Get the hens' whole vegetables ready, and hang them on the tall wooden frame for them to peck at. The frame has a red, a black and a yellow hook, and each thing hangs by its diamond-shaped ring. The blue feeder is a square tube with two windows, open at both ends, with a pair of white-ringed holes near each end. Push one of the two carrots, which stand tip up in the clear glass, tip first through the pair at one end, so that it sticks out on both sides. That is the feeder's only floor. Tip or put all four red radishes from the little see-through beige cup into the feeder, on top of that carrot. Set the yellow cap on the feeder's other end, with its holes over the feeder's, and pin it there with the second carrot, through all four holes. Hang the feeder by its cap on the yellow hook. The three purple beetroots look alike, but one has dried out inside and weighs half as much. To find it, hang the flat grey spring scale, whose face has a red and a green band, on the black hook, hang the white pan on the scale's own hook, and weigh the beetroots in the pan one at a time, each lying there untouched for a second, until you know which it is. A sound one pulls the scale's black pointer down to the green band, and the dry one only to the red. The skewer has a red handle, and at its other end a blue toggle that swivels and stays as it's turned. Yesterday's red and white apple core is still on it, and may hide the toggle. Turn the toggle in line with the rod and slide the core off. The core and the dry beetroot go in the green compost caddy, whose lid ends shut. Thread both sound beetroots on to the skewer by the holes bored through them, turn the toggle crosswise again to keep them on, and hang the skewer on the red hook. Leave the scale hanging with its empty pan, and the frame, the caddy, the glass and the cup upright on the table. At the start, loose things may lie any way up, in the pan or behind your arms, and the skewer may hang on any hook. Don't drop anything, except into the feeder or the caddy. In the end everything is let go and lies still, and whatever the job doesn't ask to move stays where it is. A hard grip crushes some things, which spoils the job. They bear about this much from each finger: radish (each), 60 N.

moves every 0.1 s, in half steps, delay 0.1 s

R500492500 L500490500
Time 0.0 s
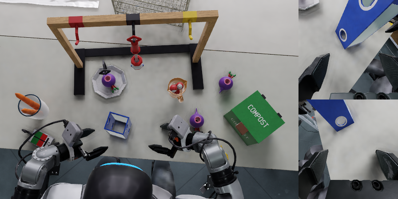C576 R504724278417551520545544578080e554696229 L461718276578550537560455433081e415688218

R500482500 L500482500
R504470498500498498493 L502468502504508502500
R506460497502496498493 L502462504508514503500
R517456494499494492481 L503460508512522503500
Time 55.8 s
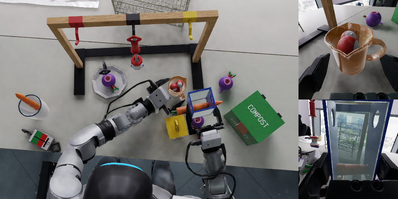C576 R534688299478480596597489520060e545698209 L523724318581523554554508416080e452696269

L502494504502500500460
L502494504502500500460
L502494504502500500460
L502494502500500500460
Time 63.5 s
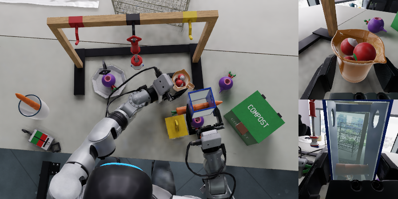C576 R534688299478480596597489520060e545698209 L528723325586524545547498412055e466690272

L504504496
hold
L496504500
L498504500
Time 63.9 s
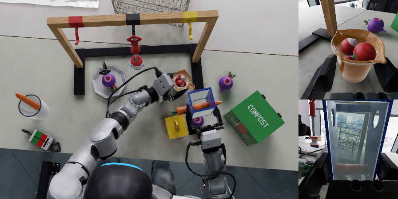C576 R534688299478480596597489520060e545698209 L528723325586524545547498412055e467690272

L500502496
L496504502
L502502498
L498504502
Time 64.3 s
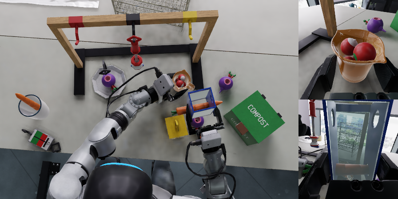C576 R534688299478480596597489520060e545698209 L528723325586524545547498412055e466690272

hold
L496502502
L496502500
hold
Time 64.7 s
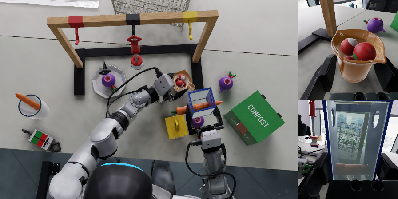C576 R534688299478480596597489520060e545698209 L528723325586524545547499412055e467689272

hold
hold
hold
L498494498
L494486497
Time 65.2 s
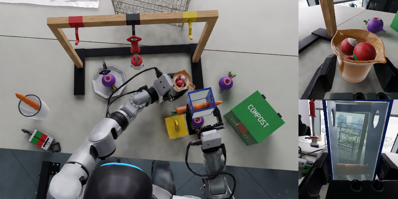C576 R534688299478480596597489520060e545698209 L528723325586524545547498412055e465690272

L493470489
L494456483504502498490
L500436478510506495490
L504418478515508490490
